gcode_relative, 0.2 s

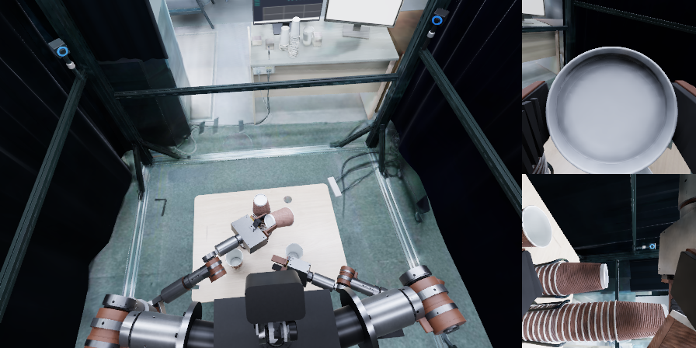R 243 -40 285, 47 87 -11, 18 3 98, 72. L 393 -28 372, 49 -85 -17, -84 -52 18, 61. Camera -83 15 1514, 53 -2 -85, -8 -100 -3

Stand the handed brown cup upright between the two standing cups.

T1 G91 G1 X7.9 Y-3.6 Z10.4 A5.2 B6.5 C-2.4 S72.0
T2 G91 G1 X-24.2 Y15.3 Z-40.5 A-8.0 B-3.2 C1.1 S57.9
